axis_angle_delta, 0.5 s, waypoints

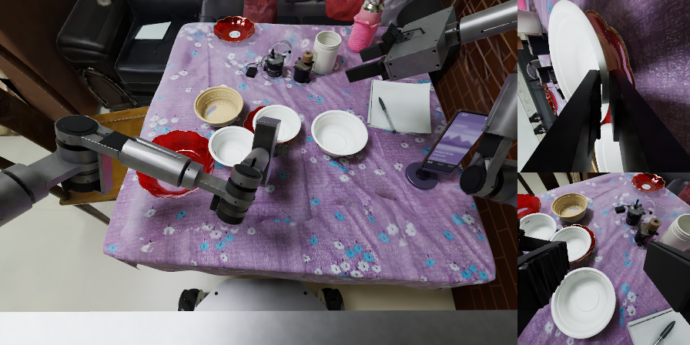R 655 -229 221, 39 64 -66, 85 -53 -2, 72. L 571 -30 46, 72 -19 -67, -65 18 -74, 7. Base. Head 0 62. Camera 175 2 602, 47 0 -88, 0 -100 -1

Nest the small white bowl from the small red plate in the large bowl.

right position: 0.0 0.0 0.0; rotation: 0.27 0.21 -0.94 0.1; gripper: 7.2
left position: -0.3 0.2 5.0; rotation: 0.54 0.84 0.07 0.5; gripper: 0.0
base: 0.0 0.0 0.0
